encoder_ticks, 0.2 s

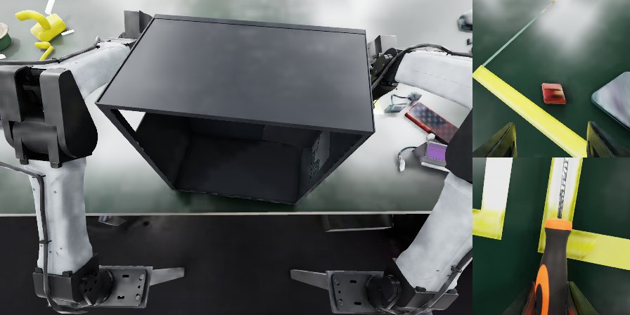R joints -2 125 96 -44 -7 -12, 482 -302 36, 28 12 -95, 20 -98 -7, 23. L joints -6 141 117 -24 35 32, 604 154 88, 49 -63 -60, -79 -61 0, 51. Camera 54 6 554, 45 1 -89, 2 -100 0
2028,3473,3136,1544,1963,1917,23,1981,3649,3383,1777,2451,2417,51

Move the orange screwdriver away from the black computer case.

2023,3459,3115,1574,1993,1902,19,1965,3690,3407,1794,2416,2373,52
